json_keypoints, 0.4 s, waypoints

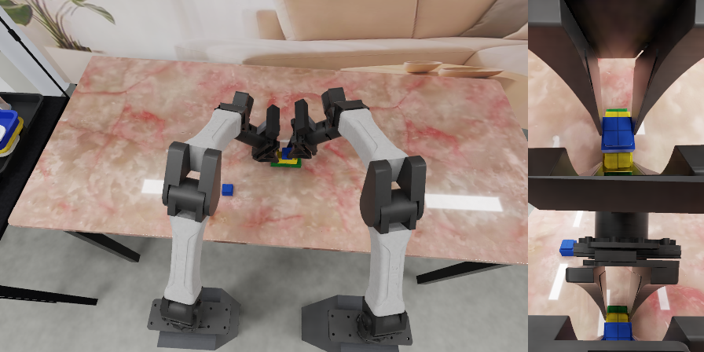R 460 -19 66, -1 81 -59, 100 2 1, 29. L 461 26 37, 0 -82 -58, -100 -1 1, 29. Camera -2 45 787, 46 2 -89, 5 -100 1
{"right": {"points": [461.2, -116.3, 136.7, 435.3, -19.7, 66.1, 484.2, -18.7, 66.4]}, "left": {"points": [460.4, 124.4, 106.0, 436.1, 26.1, 37.1, 485.4, 26.7, 36.4]}}

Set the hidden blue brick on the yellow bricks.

{"right": {"points": [461.2, -116.2, 136.5, 418.5, -19.9, 65.9, 500.7, -18.1, 66.5]}, "left": {"points": [460.3, 124.4, 106.2, 438.9, 26.2, 37.3, 482.0, 26.8, 36.6]}}
